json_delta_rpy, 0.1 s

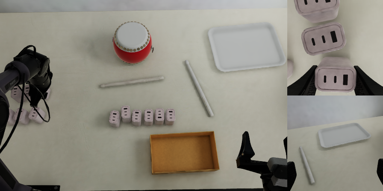R 177 -310 209, 96 -4 -26, -6 -100 -6, 100. L 354 360 43, 3 27 -96, 100 -7 1, 43. Camera 17 -13 858, 38 3 -93, 5 -100 -1

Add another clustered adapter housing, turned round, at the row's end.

{"left": {"position": {"x": 0.0, "y": 0.1, "z": 4.2}, "grip": 0.33}}
